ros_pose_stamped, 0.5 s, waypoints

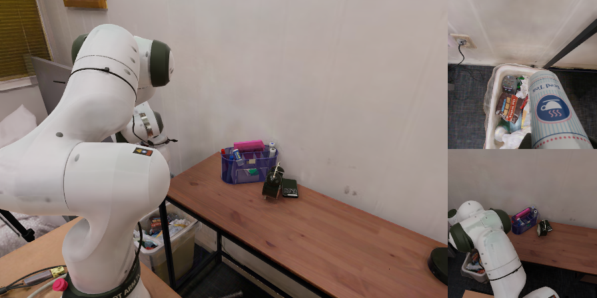R 478 469 -50, 16 -5 -99, -1 -100 5, 54. Camera -136 -374 616, 69 54 -48, 62 -79 0
pose: {position: {x: 0.4776, y: 0.4688, z: -0.0500}, orientation: {x: 0.996, y: -0.004, z: 0.080, w: 0.025}}
gripper: {position: 0.0538}

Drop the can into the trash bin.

pose: {position: {x: 0.4813, y: 0.4857, z: -0.1711}, orientation: {x: 0.979, y: -0.045, z: 0.199, w: 0.021}}
gripper: {position: 0.0427}
